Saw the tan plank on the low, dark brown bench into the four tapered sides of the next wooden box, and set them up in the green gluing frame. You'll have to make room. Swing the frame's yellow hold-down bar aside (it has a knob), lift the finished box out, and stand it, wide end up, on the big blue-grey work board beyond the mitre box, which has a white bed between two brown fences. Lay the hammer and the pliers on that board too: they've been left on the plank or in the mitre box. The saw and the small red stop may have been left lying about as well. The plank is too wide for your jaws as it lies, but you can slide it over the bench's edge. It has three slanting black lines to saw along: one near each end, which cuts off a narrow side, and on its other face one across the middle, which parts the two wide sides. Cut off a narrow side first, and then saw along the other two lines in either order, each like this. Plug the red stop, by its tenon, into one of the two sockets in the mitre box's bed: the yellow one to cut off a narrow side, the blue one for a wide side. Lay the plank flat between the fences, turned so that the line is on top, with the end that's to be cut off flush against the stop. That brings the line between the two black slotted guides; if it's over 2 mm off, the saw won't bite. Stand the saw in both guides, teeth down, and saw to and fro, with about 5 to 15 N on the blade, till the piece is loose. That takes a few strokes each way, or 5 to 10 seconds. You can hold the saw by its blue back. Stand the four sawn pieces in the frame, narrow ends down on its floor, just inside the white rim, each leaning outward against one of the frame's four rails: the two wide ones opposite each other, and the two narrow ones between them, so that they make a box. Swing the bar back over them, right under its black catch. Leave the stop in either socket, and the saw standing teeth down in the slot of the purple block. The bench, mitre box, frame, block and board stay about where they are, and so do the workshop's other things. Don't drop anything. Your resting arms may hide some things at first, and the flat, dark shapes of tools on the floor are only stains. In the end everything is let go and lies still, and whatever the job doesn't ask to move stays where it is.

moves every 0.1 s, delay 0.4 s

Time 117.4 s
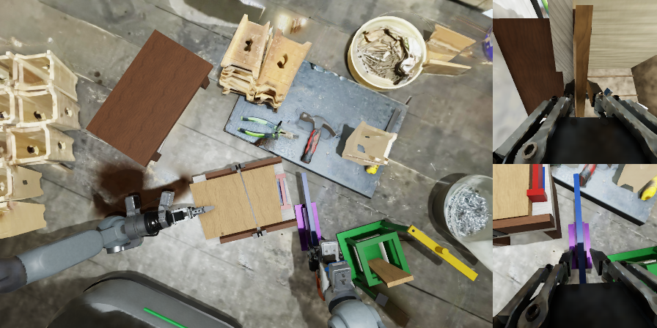C585 R551724215496590544599498515035e582578147 L477718238597497523497400500021e360643199

L499505499
L499505499
L499505499
L499505499
L499505499
L499505499
L499505499
L499505499
L499505499
L499505499
L499505499
R500509504 L499505499
R499517508 L499505499
R499522509 L499505499
R500523508 L499505499
R501514505500500499465 L499505499
R501506500500500499465 L499505499
R501501499500500500476 L499505499
R500501498500500500487 L499505499
R500501498500500500487 L499505499
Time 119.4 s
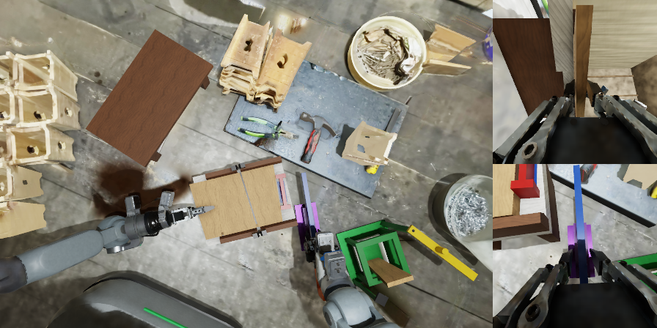C585 R550732219496590544599498515030e580583153 L477718238597497524497400500021e361643199

R500501498500500500487 L499505499
R500501498 L499505499
R500501498 L499505499
R500501498 L499505499
L499505499
L499505499
L499505499
L499505499
L499505499
L499505499
L499505499
L499505499
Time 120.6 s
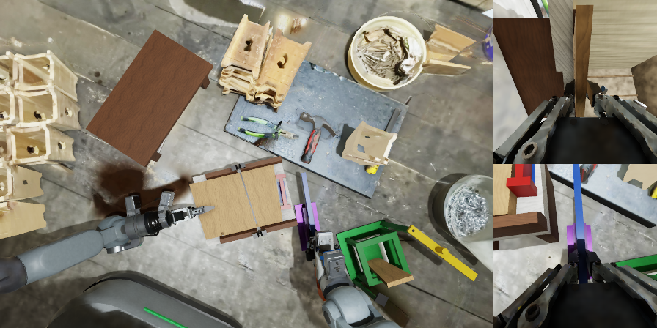C585 R551732219496590544599497515014e580583154 L477718238597497524497400500021e361643199

L499505499
L499505499
R500494499 L499505499
R500486499 L499505499
R499476501 L499505499
R499469505 L499505499
R490458508501499501490 L499505499
R481449510 L499505499
R470443516501497501490e504480474 L499505499
R465444517501496501490e503485477 L499505499
R457452523502496502490 L499505499
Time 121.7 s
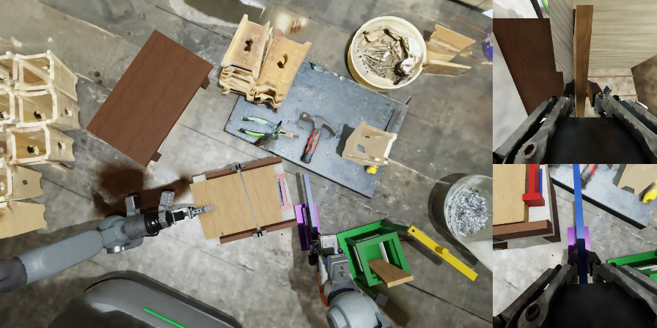C585 R551723218496590543599497515014e581578149 L477718238597497524497400500021e361643199

R451461525502495502490 L499505499
R444475526501494502490 L499505499
R441484528501494502490 L499505499
R438489528501493501490e490518541 L499505499
R439491525500493501490e488521540 L499505499
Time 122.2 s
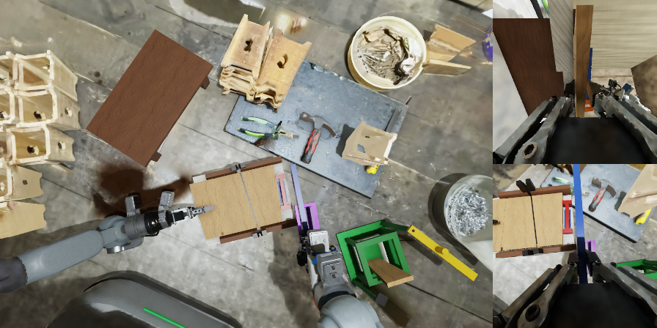C585 R537700225494590543598498519014e582570143 L477718238597497524497400500021e361643199

R450492520501495502490 L499505499
R465493517501496501490 L499505499
R485497509 L499505499
R494497506 L499505499
R501498502 L499505499
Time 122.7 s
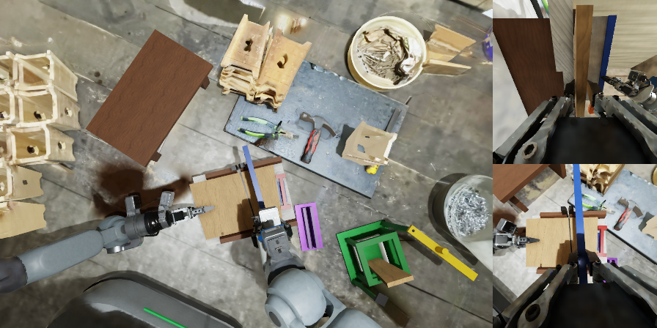C585 R508694237487590542596500529014e579575161 L477718238597497524497400500021e361643199

R501498502 L499505499
R500498502 L499505499
R500498502 L499505499
R500498502 L499505499
R500498502 L499505499
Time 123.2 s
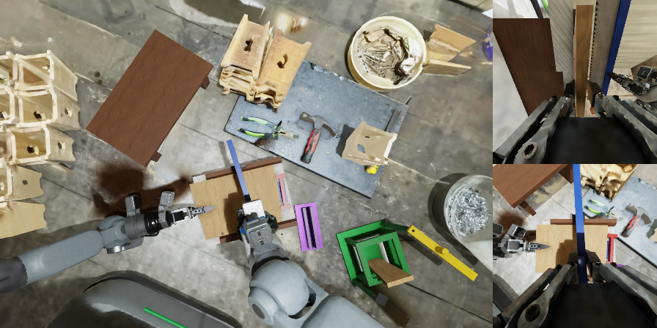C585 R502693240486590542595501531014e576577167 L477718238597497524497400500021e361643199

R500498502 L499505499
R500498502 L499505499
L499505499
L499505499
L499505499
R501512501 L499505499
R501525502 L499505499
R501530497 L499505499
R502528494 L499505499
R503518492 L499505499
R504510489e502508491 L499505499
R504504487e504505487 L499505499
R505504484 L499505499
R505504482 L499505499
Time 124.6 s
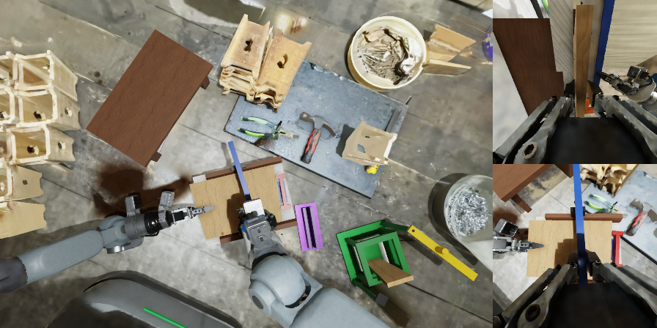C585 R503703240486590542595500531014e575582169 L477718238597497524497400500021e361643199

R505504482 L499505499
R505504482 L499505499
R505504482 L499505499
R504501487 L499505499
R502498493 L499505499
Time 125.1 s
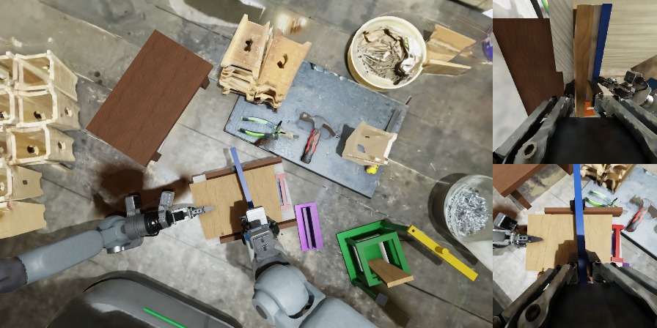C585 R504704236486589543595500531014e577583165 L477718238597497524497400500021e361643199

R498498503 L499505499
R495499512 L499505499
R494499519 L499505499
R494499520 L499505499
R495500518 L499505499
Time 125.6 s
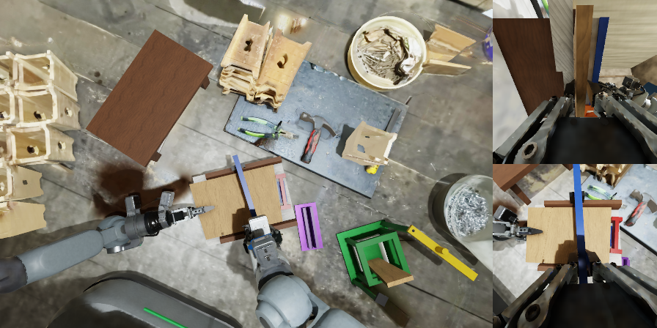C585 R506704231486590542595500531014e578582161 L477718238597497524497400500021e361643199

R496502515e495508507 L499505499
R500504504e499508499 L499505499
R502506493 L499505499
R504505487 L499505499
R505504484 L499505499
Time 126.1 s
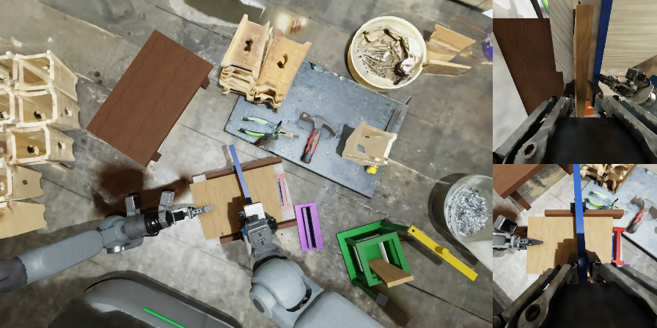C585 R503703239486590542595500531014e576583167 L477718238597497524497400500021e361643199

R506504482 L499505499
R505504481 L499505499
R505504482 L499505499
R505505482 L499505499
R504501487 L499505499
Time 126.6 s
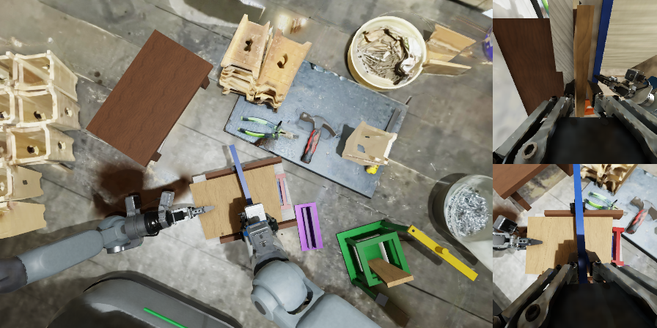C585 R504704238486589543595500531014e576584165 L477718238597497524497400500021e361643199

R503499489 L499505499
R502500493 L499505499
R500500497 L499505499
L499505499
L499505499
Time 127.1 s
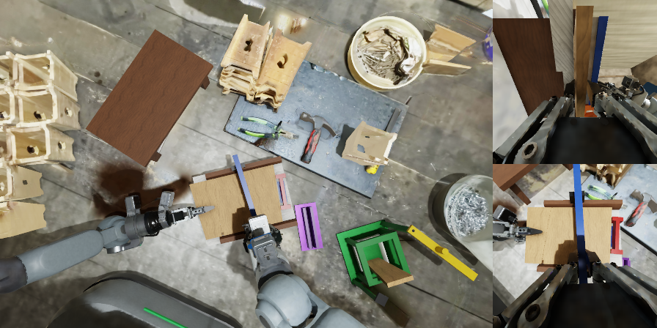C585 R506704231486590542595500531014e578583160 L477718238597497524497400500021e361643199

L499505499
L499505499
L499505499
L499505499
L499505499
L499505499
L499505499
L499505499
L499505499
R499501504 L499505499
R497502508499500499490 L499505499
R496502512 L499505499
R497501513 L499505499
R498501511 L499505499
R497502511 L499505499
R497502512 L499505499
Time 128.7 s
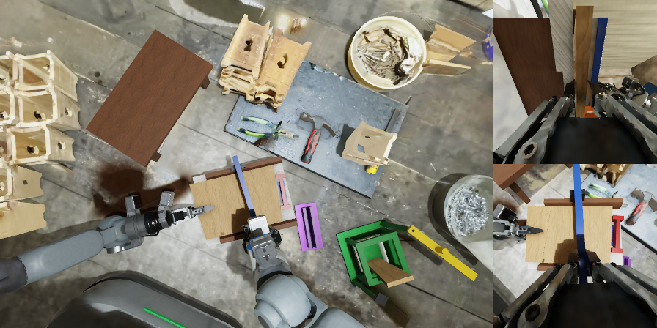C585 R505704231486590541595500531014e578584161 L477718238597497524497400500021e361643199

R497501512 L499505499
R498501511 L499505499
R497501512 L499505499
R499502505 L499505499
R502502498501500501490 L499505499
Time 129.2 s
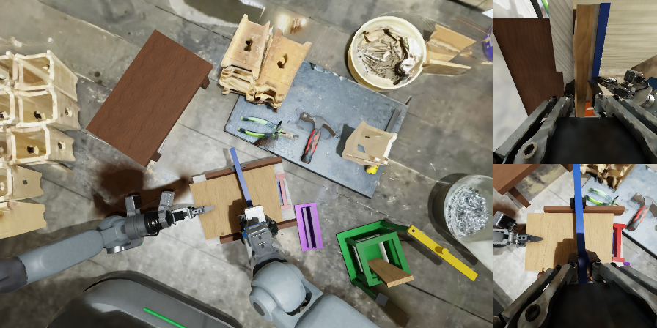C585 R503705237487590541595500531014e576584166 L477718238597497524497400500021e361643199

R504503491 L499505499
R505503487 L499505499
R505503487 L499505499
R505503487 L499505499
R505503487e504504487 L499505499
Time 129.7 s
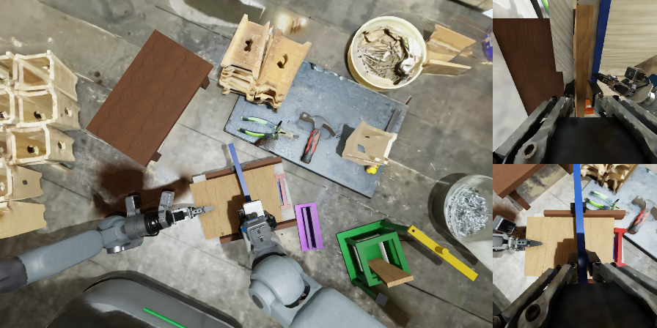C585 R503705239486590542595500531014e575585167 L477718238597497524497400500021e361643199

R505503486e504504486 L499505499
R505504485 L499505499
R505504486 L499505499
R503504490 L499505499
R502503494 L499505499
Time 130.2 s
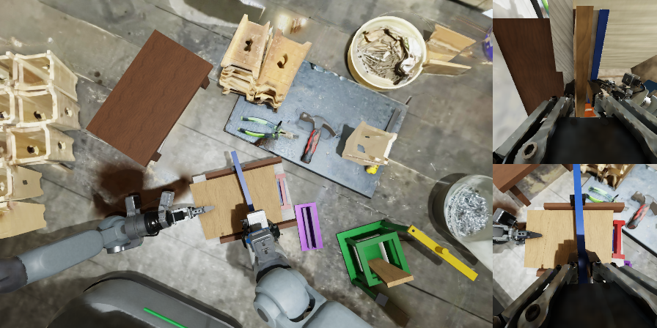C585 R505705234486589542595501531014e577585162 L477718238597497524497400500021e361643199

R502503496 L499505499
R502503496 L499505499
R501503496 L499505499
R501503496 L499505499
R501503497 L499505499
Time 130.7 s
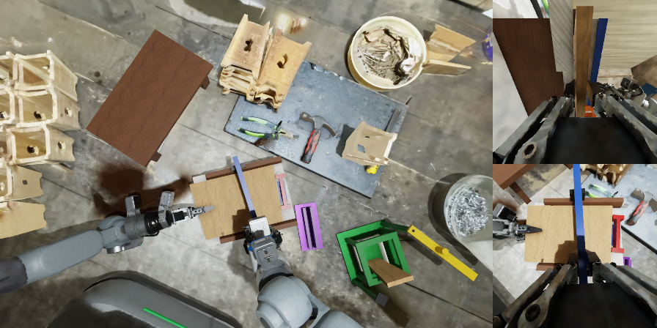C585 R506705230486589542595501531014e578585159 L477718238597497524497400500021e361643199

R501503497 L499505499
R501503497 L499505499
R501503497 L499505499
R501503497 L499505499
R501503497 L499505499
R501503497 L499505499
R501502498 L499505499
R501502498 L499505499
R501502498 L499505499
R501502498 L499505499
R501502498 L499505499
R501502498 L499505499
R501502498 L499505499
R501502498 L499505499
R501502498 L499505499
R500500501498500499490 L499505499
R499498505496500498490 L499505499
R497498510 L499505499
R496498513 L499505499
R496499514 L499505499
R497499515 L499505499
R497499515 L499505499
R496498515 L499505499
R496499515 L499505499
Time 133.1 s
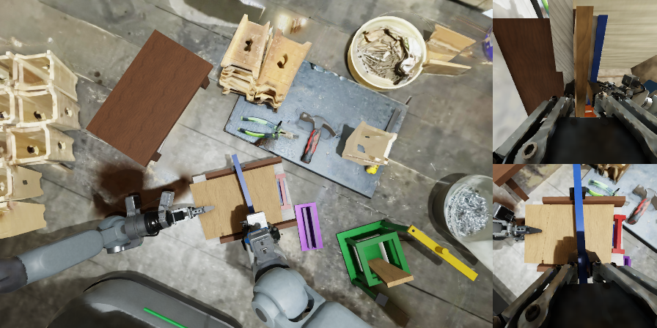C585 R505705232487591538595500531014e577585162 L477718238597497524497400500021e361643199

R496499515 L499505499
R499500507502500501490 L499505499
R502501500 L499505499
R503501493e502497496 L499505499
R504502489 L499505499
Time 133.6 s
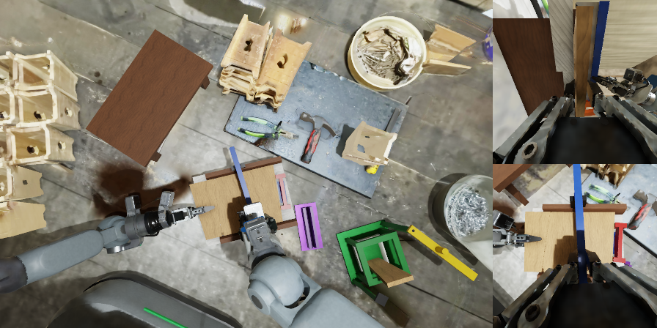C585 R503705238487591538595500531014e575586166 L477718238597497524497400500021e361643199

R505502486 L499505499
R505502485 L499505499
R505503484 L499505499
R505503485 L499505499
R505503485 L499505499
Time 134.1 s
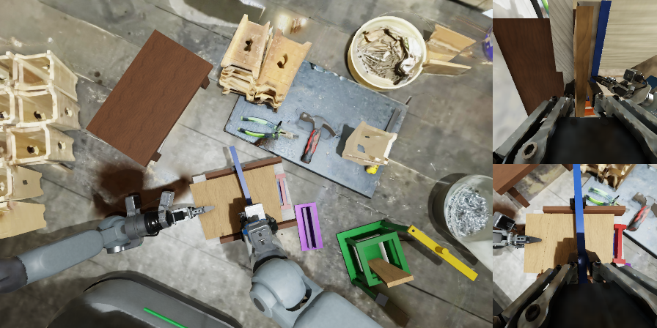C585 R504705237486590541595500531014e576585165 L477718238597497524497400500021e361643199

R505504484 L499505499
R504503489 L499505499
R502503493 L499505499
R501502497 L499505499
R501502497 L499505499
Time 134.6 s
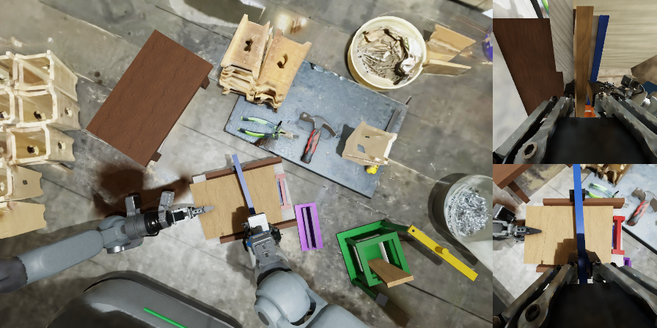C585 R505706232486590541595500531014e577584161 L477718238597497524497400500021e361643199

R501502497 L499505499
R501502497 L499505499
R501501498 L499505499
L499505499
L499505499
L499505499
L499505499
L499505499
L499505499
L499505499
L499505499
L499505499
L499505499
R499498501494500498490 L499505499
R498496504488500496490 L499505499
R497495513493500497490 L499505499
R495495518 L499505499
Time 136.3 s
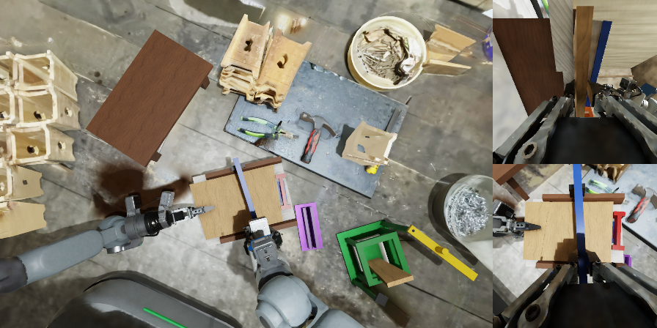C585 R506706229486590540595500531014e578584160 L477718238597497524497400500021e361643199

R495496519 L499505499
R494496520e493492518 L499505499
R494496520e493490520 L499505499
R495496519 L499505499
R495497518 L499505499
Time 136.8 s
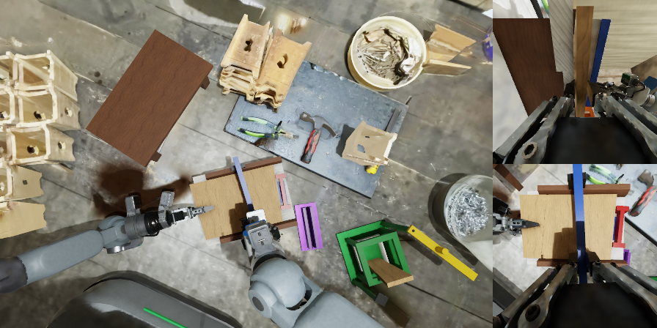C585 R506706230490595529595500530014e575583167 L477718238597497524497400500021e361643199

R495497519 L499505499
R496497514 L499505499
R498499507503500501490e498494506 L499505499
R501499500e500492502 L499505499
R502499494 L499505499
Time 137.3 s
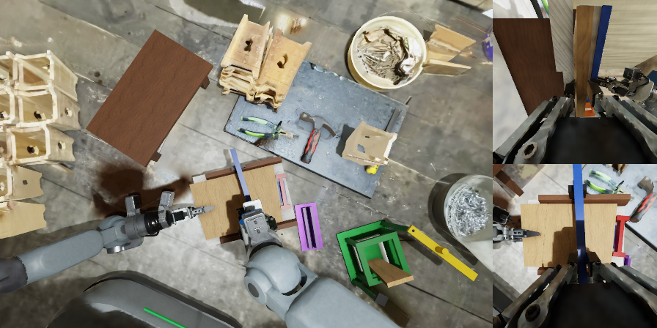C585 R504706235490595529595500530014e573582173 L477718238597497524497400500021e361643199

R503499490 L499505499
R504500488 L499505499
R504500488 L499505499
R503500488 L499505499
R504500488 L499505499
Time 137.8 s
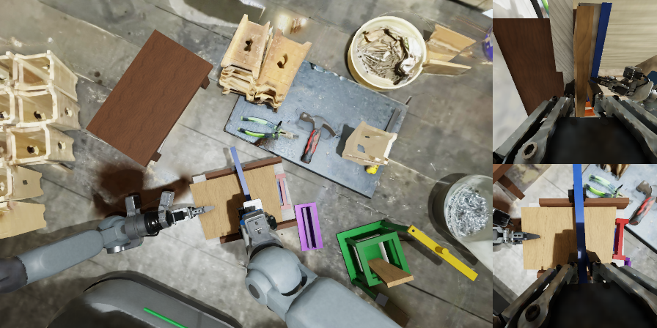C585 R504706236490594532595500530014e573580174 L477718238597497524497400500021e361643199

R504500487 L499505499
R502500492 L499505499
R500500498 L499505499
L499505499
L499505499
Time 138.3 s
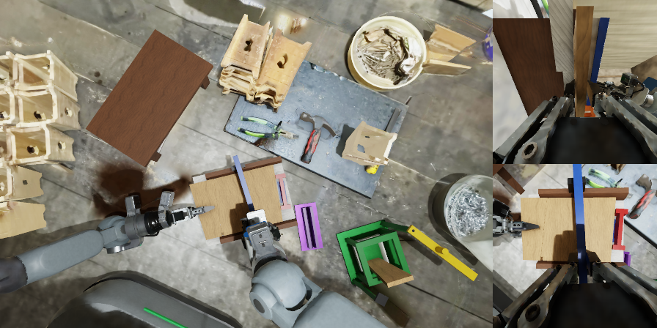C585 R506707230489594532595500530014e575579170 L477718238597497524497400500021e361643199

L499505499
L499505499
L499505499
L499505499
L499505499
L499505499
L499505499
L499505499
L499505499
R498497505496500498490 L499505499
R497496510492500497490 L499505499
R496495516495499498490 L499505499
R495496518 L499505499
R495497517e492492516 L499505499
R495497517e492490517 L499505499
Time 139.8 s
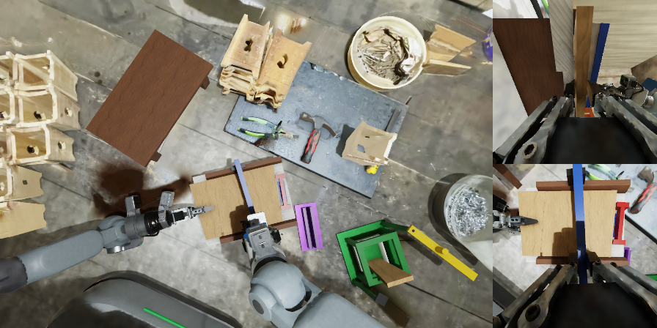C585 R506707228491596527595500530014e575579171 L477718238597497524497400500021e361643199

R495497517 L499505499
R496497516 L499505499
R495497517 L499505499
R495497518 L499505499
R497498511e495492509 L499505499
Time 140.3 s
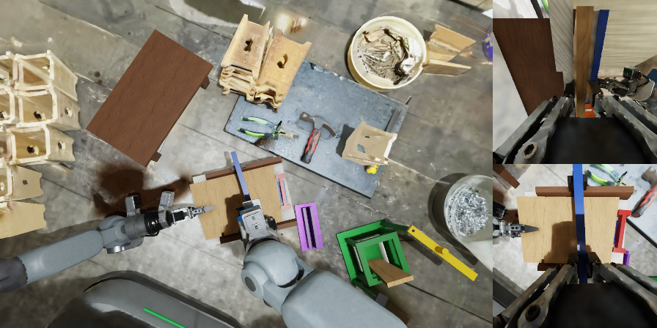C585 R504707233493597523595500530014e570577180 L477718238597497524497400500021e361643199

R500500504502500501490e498492505 L499505499
R502500497 L499505499
R503500492 L499505499
R504500488 L499505499
R505501486 L499505499
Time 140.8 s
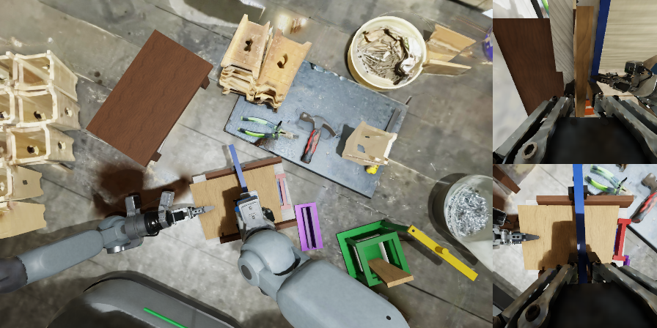C585 R503707238493597523595500530014e568576183 L477718238597497524497400500021e361643199

R505501485 L499505499
R505501485 L499505499
R505501484 L499505499
R505502484 L499505499
R503502489 L499505499
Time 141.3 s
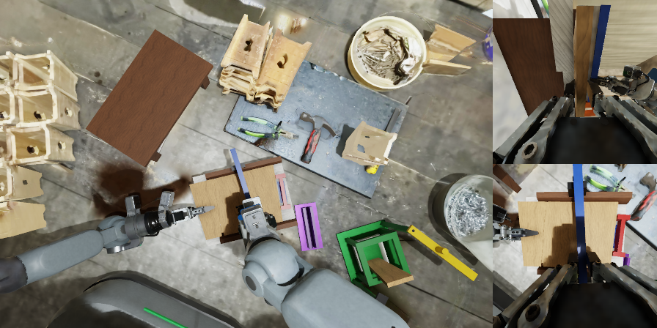C585 R504707234492596526595500530014e570575181 L477718238597497524497400500021e361643199

R501501494 L499505499
R500500497 L499505499
R501500497 L499505499
R501500498 L499505499
R500501498 L499505499
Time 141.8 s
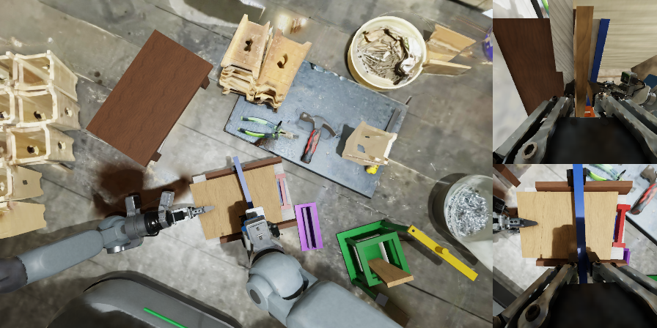C585 R506707229492596526595500530014e572574178 L477718238597497524497400500021e361643199

R500500498 L499505499
R500500498 L499505499
R500500498 L499505499
R500500498 L499505499
R500500498 L499505499
R500500498 L499505499
L499505499
L499505499
L499505499
L499505499
L499505499
R499498503496500499490 L499505499
R499496506492500497490 L499505499
R496495515496500498490 L499505499
R495496519 L499505499
R495497520e490492515 L499505499
R494497520e489490516 L499505499
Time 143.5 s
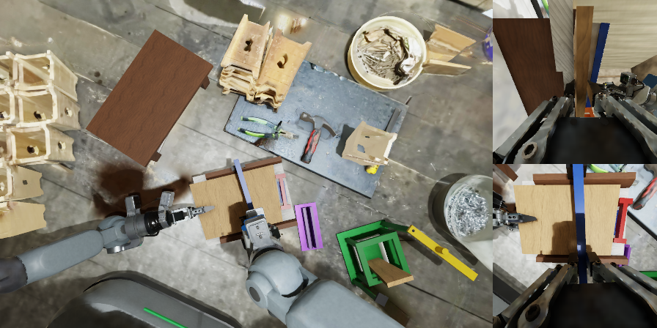C585 R506707227493598520595501530014e571574179 L477718238597497524497400500021e361643199

R494497521 L499505499
R495497520 L499505499
R495497520 L499505499
R494497520 L499505499
R496499513e493493509 L499505499
